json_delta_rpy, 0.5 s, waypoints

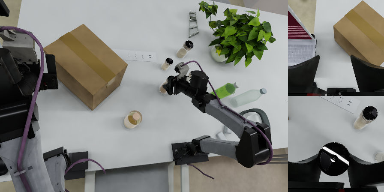R 341 -202 91, 70 38 -60, 47 -88 -1, 56. L 270 354 315, 84 1 -55, 1 -100 0, 87. Camera 2 196 852, 32 -30 -90, -10 -95 28

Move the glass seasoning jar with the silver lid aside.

{"right": {"position": {"x": -2.7, "y": -5.2, "z": -16.4}, "rotation": {"roll": -0.3, "pitch": -1.0, "yaw": 0.8}, "grip": 0.49}, "left": {"position": {"x": 0.0, "y": 0.0, "z": 0.1}}}
